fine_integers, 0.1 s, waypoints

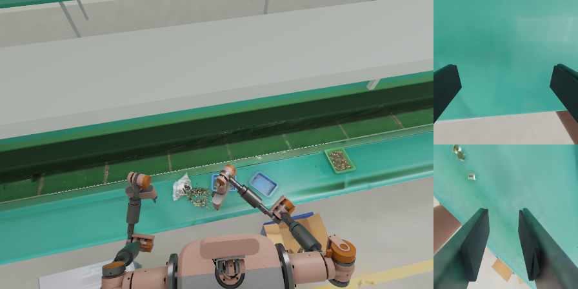R 410 -11 51, -1 1 -100, 86 -52 -2, 24. L 446 409 87, -2 0 -100, -1 -100 0, 78. Camera -81 31 1386, 56 -3 -83, -9 -100 -2
40988,-1061,5129,-27210,-15374,60,2442,44619,40928,8680,-31391,163,359,7800

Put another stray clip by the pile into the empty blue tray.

40675,-8,5103,-27151,-15490,25,2398,44625,40923,8702,-31390,167,358,7800
